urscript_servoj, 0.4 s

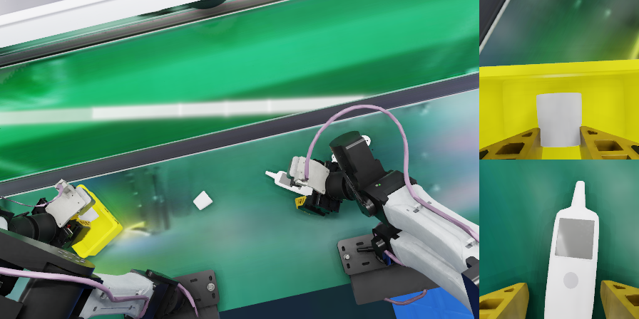R joints 18 58 9 -12 -29 -36, 160 -94 14, 26 59 -76, 89 -45 -5, 51. L joints 54 97 57 -58 22 113, 192 389 48, 21 -34 -92, -84 -54 1, 25. Camera -4 7 877, 29 2 -96, -21 -97 -9
servoj([0.3151, 1.0091, 0.1583, -0.2037, -0.5019, -0.6332]) # right
rq_move(117) # right
servoj([0.9342, 1.7007, 0.9869, -1.0198, 0.3787, 1.9677]) # left
rq_move(187) # left

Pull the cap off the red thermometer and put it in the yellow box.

servoj([0.3440, 1.0170, 0.1300, -0.1165, -0.4582, -0.5917]) # right
rq_move(115) # right
servoj([0.9327, 1.7005, 0.9533, -0.9829, 0.3869, 1.9481]) # left
rq_move(158) # left
